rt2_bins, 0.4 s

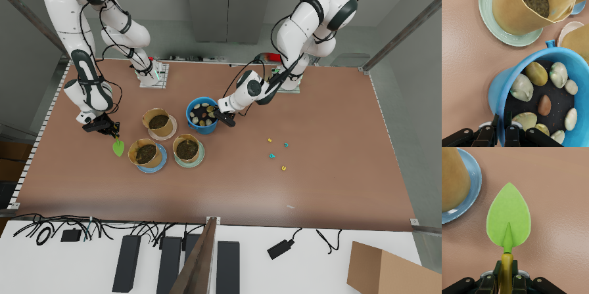R 505 -626 96, 36 12 -93, 30 -95 -1, 17. L 405 6 175, -6 -45 -89, -38 -82 44, 11. Camera 875 27 1047, -31 0 -95, -3 100 1

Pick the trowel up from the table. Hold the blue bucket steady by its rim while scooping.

0 124 144 160 125 139 121 255 128 129 130 128 128 128 254
